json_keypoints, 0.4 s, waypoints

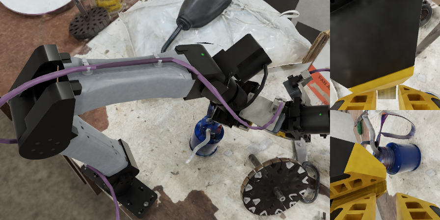R 271 22 163, -29 79 -54, 40 -42 -82, 16. L 269 50 162, 40 -43 -81, -91 -13 -39, 18. Camera -110 0 729, 42 32 -85, 61 -79 0
{"right": {"points": [306.2, -72.4, 228.5, 264.0, 29.8, 178.3, 278.5, 14.7, 148.6]}, "left": {"points": [220.7, 102.1, 258.3, 251.6, 47.7, 154.2, 286.5, 52.7, 168.9]}}

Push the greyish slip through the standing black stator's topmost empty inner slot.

{"right": {"points": [306.7, -68.8, 227.5, 266.0, 33.8, 177.1, 280.2, 18.9, 147.9]}, "left": {"points": [220.6, 102.0, 258.5, 253.0, 47.9, 154.8, 285.3, 52.6, 168.5]}}
